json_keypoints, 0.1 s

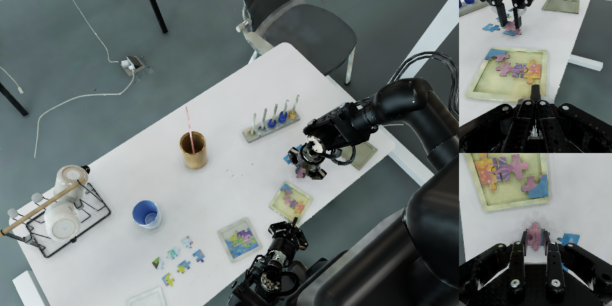R 327 -197 34, 1 0 -100, 98 18 1, 28. L 218 -71 19, 35 -80 -49, -91 -40 0, 0. Camera 157 236 1108, 32 -24 -92, -60 -80 0
{"right": {"points": [326.1, -196.9, 153.8, 303.7, -201.3, 33.6, 350.6, -192.9, 34.0]}, "left": {"points": [175.5, 24.6, 77.9, 208.5, -75.0, 18.8, 226.8, -66.9, 18.7]}}

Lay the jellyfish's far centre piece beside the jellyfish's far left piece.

{"right": {"points": [333.7, -228.1, 149.9, 312.8, -231.0, 29.7, 356.9, -225.7, 30.1]}, "left": {"points": [175.6, 24.8, 77.9, 208.6, -74.8, 18.7, 227.0, -66.6, 18.7]}}
